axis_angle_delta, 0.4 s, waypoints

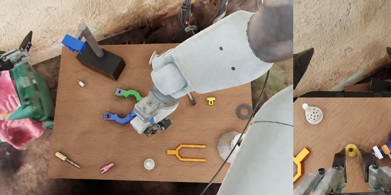R 266 -114 137, -28 26 -93, 70 72 -1, 19. L 481 209 383, 95 -15 -28, -15 -99 -1, 101. Camera 147 -199 967, 26 11 -96, 3 -99 -11

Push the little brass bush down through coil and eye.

right position: 5.0 1.3 4.5; rotation: 0.06 -0.07 1.00 6.0; gripper: 0.4
left position: 0.0 0.0 0.0
